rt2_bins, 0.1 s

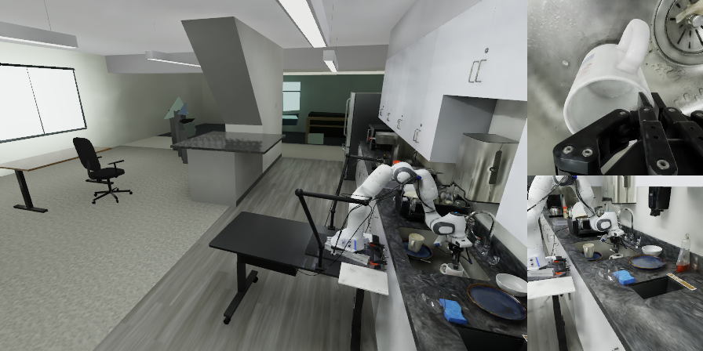R 602 -34 89, 17 -8 -98, 42 91 0, 7. Camera -16 -1718 1137, -34 88 -32, 93 36 0

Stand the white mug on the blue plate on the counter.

0 128 128 144 128 128 128 253
